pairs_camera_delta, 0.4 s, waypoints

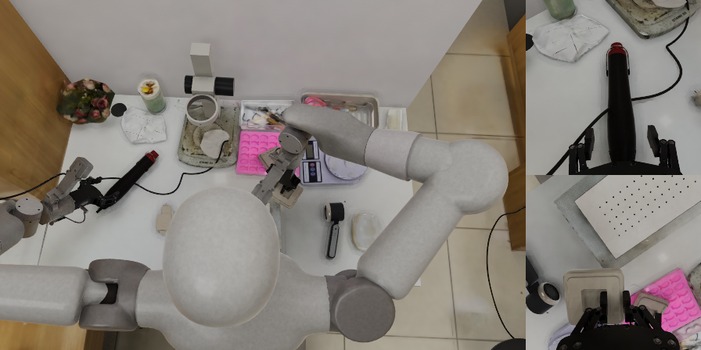R 45 30 1126, -13 50 86, -85 -51 16, 18. L -458 38 1222, 42 -27 87, 79 58 -20, 65. Camera 1261, 1 -34 -94

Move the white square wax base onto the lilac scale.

R: position x=+115 y=-63 z=+86 rotation rx=-0.6 ry=+1.6 rz=+3.4 grip=-18 | L: position x=+0 y=+0 z=+0 grip=+1
